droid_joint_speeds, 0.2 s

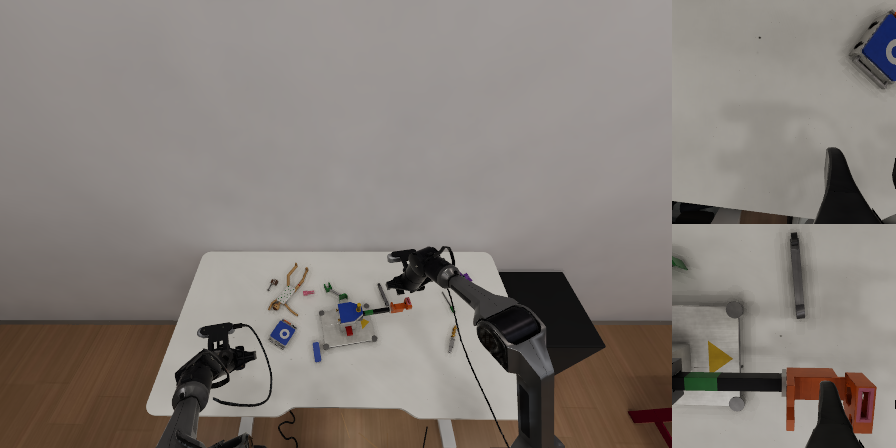R joints 23 122 -94 -2 54 12, 432 -123 169, 16 6 -99, 20 -98 -2, 35. L joints 23 67 -23 -22 27 30, 221 361 185, 41 0 -91, 15 -99 7, 30. Camera -49 76 1019, 67 2 -75, 1 -100 -2

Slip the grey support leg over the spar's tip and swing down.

[0.08, 0.59, -0.29, -0.14, -0.63, 0.03, 0.59, 0.00, 0.00, 0.00, 0.00, 0.00, 0.00, 0.70]
